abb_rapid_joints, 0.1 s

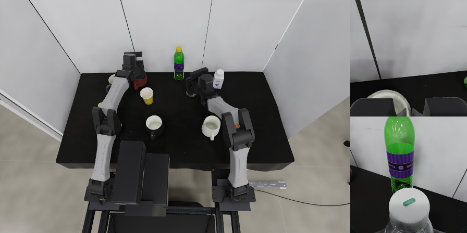R joints 15 124 84 19 -9 -3, 578 -122 80, 85 40 -34, 42 -91 0, 58. L joints -10 151 145 -30 4 -8, 658 163 80, 78 -22 -58, -16 -97 16, 8. Camera -95 -45 934, 48 2 -88, 1 -100 -2
T_ROB_R: MoveAbsJ [15.4,123.6,84.4,18.6,-9.3,-3.4], vmax, fine, tool0;
T_ROB_R: g_MoveTo 58.0;
T_ROB_L: MoveAbsJ [-10.4,151.1,145.4,-30.1,4.2,-8.3], vmax, fine, tool0;
T_ROB_L: g_MoveTo 7.6;

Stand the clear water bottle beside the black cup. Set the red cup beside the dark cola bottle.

T_ROB_R: MoveAbsJ [15.4,122.9,85.1,17.4,-9.3,-3.4], vmax, fine, tool0;
T_ROB_R: g_MoveTo 17.0;
T_ROB_L: MoveAbsJ [-10.5,150.8,146.5,-30.6,4.1,-8.2], vmax, fine, tool0;
T_ROB_L: g_MoveTo 0.4;
